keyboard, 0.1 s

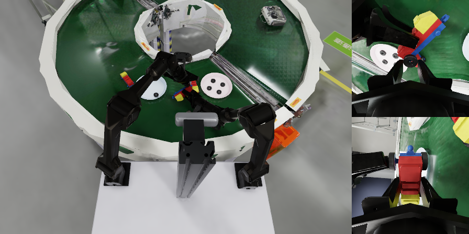R 53 831 571, -70 21 68, 28 96 -1, 31. L 63 787 603, 35 90 24, -90 25 36, 27. Camera 936, 1 88 47, 100 -1 0

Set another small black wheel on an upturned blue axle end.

R> x16 L> f1 x10
